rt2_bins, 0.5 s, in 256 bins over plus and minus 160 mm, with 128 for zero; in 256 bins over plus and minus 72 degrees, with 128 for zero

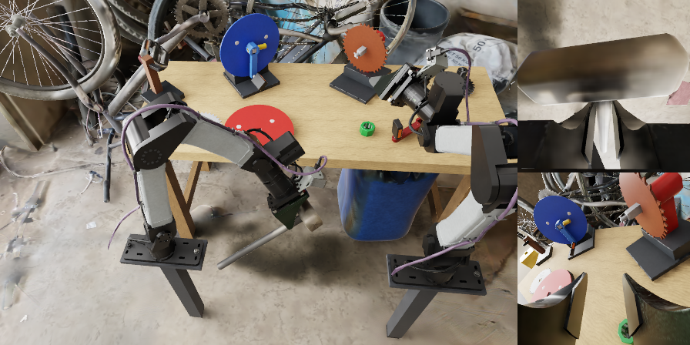R 408 -196 699, 86 51 6, 47 -72 -51, 44. L 110 16 472, -22 -54 -81, -90 -22 39, 21. Camera -410 -17 1332, 61 12 -78, 12 -99 -6

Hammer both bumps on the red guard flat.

0 196 80 113 98 108 151 125 115 111 14 150 118 116 255
